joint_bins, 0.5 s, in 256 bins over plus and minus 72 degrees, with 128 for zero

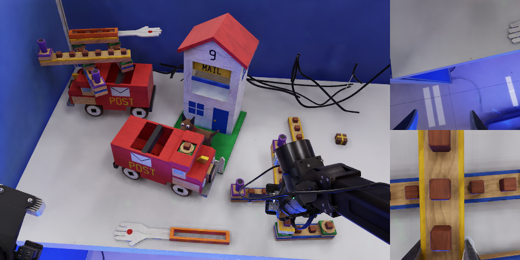R joints 15 98 62 -27 9 18, 388 -228 56, 44 -4 -90, -9 -100 0, 31. L joints -16 52 42 -42 -10 6, 254 262 151, 58 -1 -82, -26 -95 -17, 44. Camera 8 -6 701, 68 -4 -73, -2 -100 3

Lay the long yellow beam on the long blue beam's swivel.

127 131 133 123 126 128 0 128 128 128 128 128 128 133
